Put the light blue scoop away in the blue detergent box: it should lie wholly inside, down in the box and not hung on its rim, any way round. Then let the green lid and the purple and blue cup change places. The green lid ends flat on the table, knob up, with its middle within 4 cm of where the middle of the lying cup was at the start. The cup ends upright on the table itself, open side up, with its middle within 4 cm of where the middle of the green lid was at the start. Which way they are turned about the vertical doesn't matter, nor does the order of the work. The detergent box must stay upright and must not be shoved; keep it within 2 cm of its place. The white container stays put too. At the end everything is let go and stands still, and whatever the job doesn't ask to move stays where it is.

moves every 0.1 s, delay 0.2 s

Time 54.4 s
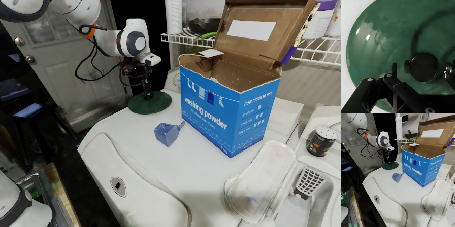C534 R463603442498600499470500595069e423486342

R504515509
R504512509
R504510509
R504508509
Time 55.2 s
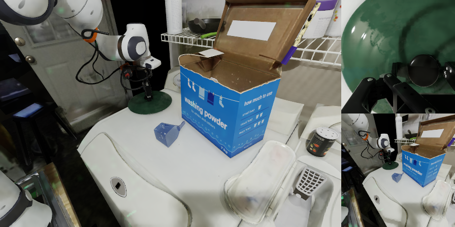C534 R464607443499600500470500596069e423487343

R499506504500500501460
R499508501500500501460
R499508500499500501460
R499508500499500501460
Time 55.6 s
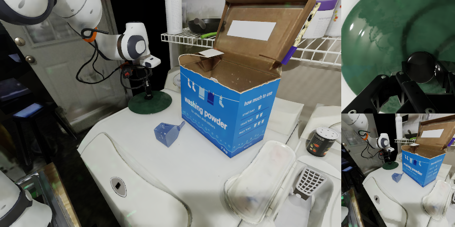C534 R464605444501600501471499596044e423487344

R500508500499500501460
R500508500
R500508500
R500508500
R500508500
R500508500
R500508500
R500508500
R500508500
R500508500
R500508500
R499508500
R500508500
R496494495
R492480490
R489470479
R485461469
R484460456
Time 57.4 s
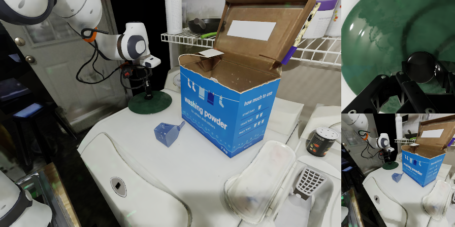C534 R464605444501600501471499596044e422487343

R485460448
R488462446
R488465446503499500490
R488468447504498500490
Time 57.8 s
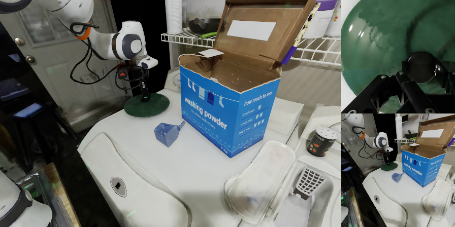C534 R461603434500600498472502596044e419482338

R487470449504498499490
R484471450504498499490
R482471451504498499490
R482471453504498499490
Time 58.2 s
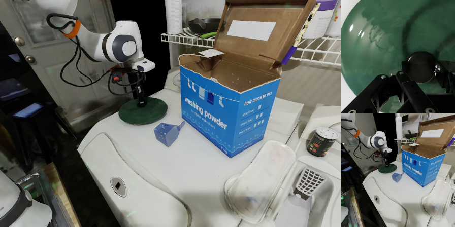C534 R459602419499600497473502596044e413475329

R480471454504498498490
R479472454504498497490
R478473456504498497490
R477473456504498497490
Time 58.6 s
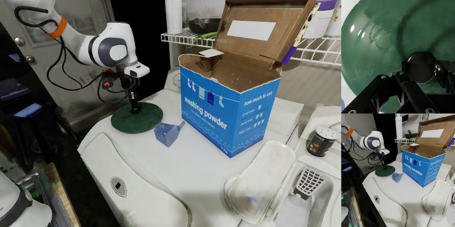C534 R454601405497600497472502596044e405469321

R478474456504498497490
R485474466504499497490
R488478471504499497490
R491481475504499497490
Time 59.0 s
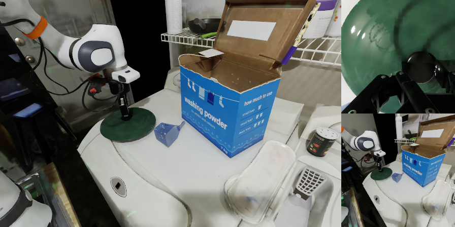C534 R446600392497600497472502596044e396466313

R495490482504498497490
R499496488504498497490
R502496495504498498490
R504496499504499498490
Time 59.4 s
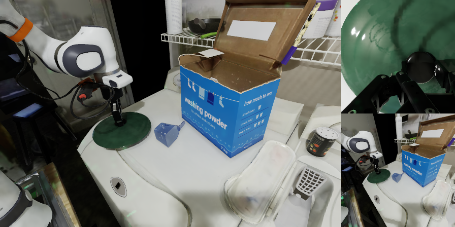C534 R442601384498600497472503596044e389465308

R506495502504499498490
R507495504504499498490
R508495505504499499490
R507497504503499499490
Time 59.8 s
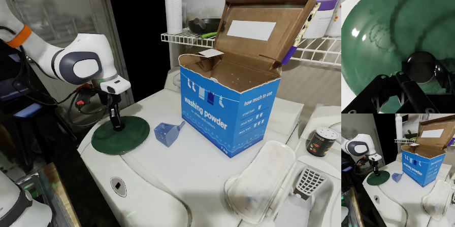C534 R441604382499600498472502596044e389465308

R506500503
R506502502
R505501501
R500500500500500500490
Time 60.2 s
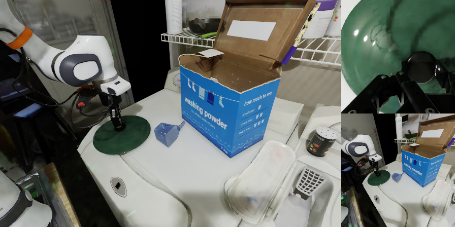C534 R442605383500600499472500596044e390465308

hold
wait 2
R500500500500500500516
R500500500500500500516
R500500500500500500516
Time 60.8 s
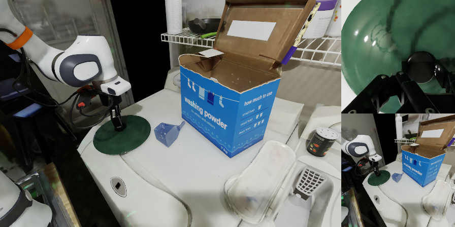C534 R442605383500600500472500596044e390465308

R500500500500500500511
hold
hold
hold
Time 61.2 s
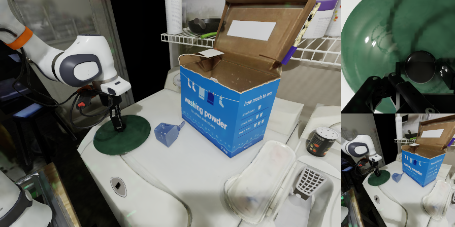C534 R442605383500600500472500596060e390465308

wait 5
R501484499
R503467498
R511463493502506506500
R516463487503511512500
R522470482505514516500
R525477481505515519500
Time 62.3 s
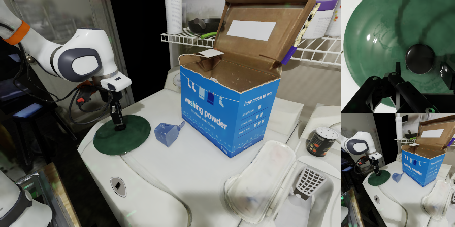C534 R444600382499600501476499597060e388465306

R526482481506515520500
R526484483506515521500
R526486485507515521500
R527487487507514521500
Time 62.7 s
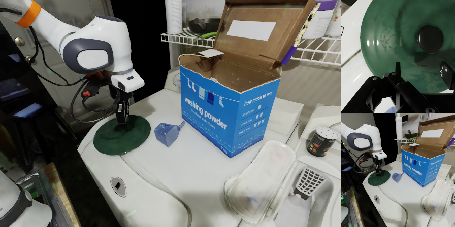C534 R453593376484598507495492600060e389464303

R528488488507514521500
R529489488507515521500
R531491489508515521500
R532492489508515521500
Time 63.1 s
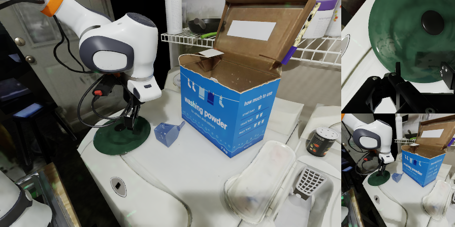C534 R461591369469594516515488598060e396465304

R533495489509515521500
R534497489509515521500
R536499488510515520488
R537501488510515520488
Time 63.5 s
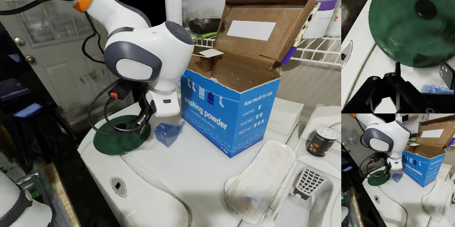C534 R471590363457586528535488593060e406467306

R539504488510515520490
R540505488510515520500
R539506489510514518489
R536505491509513516489
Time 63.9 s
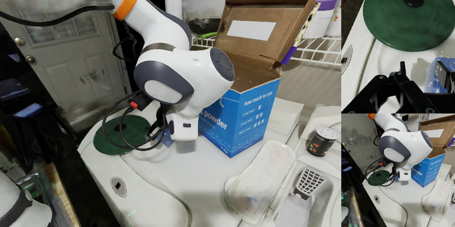C534 R481592357448575541554491584048e419472308

R531502494509511514490
R522497500507507510500
R519494502507506509500
R517492504506505508500
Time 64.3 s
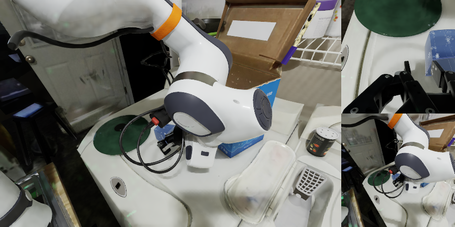C534 R489596352445566552565495576037e431478309

R516490503506505508500
R515491502506505507500
R514491501506505507500
R513491502506505506500
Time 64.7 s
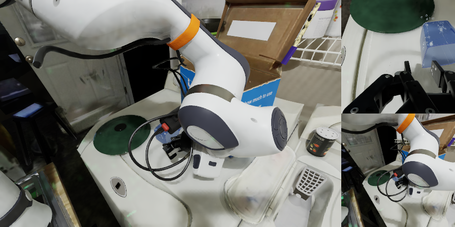C534 R494598350444561556570498572036e438482309

R512491502506505506500
R512490502505505506500
R510489504505503505500
R508488505505502504500
